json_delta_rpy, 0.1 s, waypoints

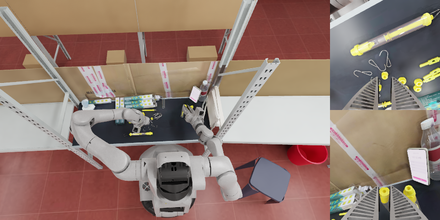R 517 -145 176, 87 24 -44, 5 -91 -41, 22. L 462 157 53, 31 -14 -94, 42 91 0, 26. Camera -173 45 1453, 46 -2 -89, -5 -100 0

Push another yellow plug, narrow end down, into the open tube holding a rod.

{"right": {"position": {"x": 0.1, "y": 3.7, "z": 0.3}, "rotation": {"roll": -12.6, "pitch": -2.7, "yaw": 6.2}, "grip": 0.13}, "left": {"position": {"x": -0.2, "y": -0.1, "z": -0.5}, "rotation": {"roll": -0.1, "pitch": 0.0, "yaw": -0.1}, "grip": 0.23}}
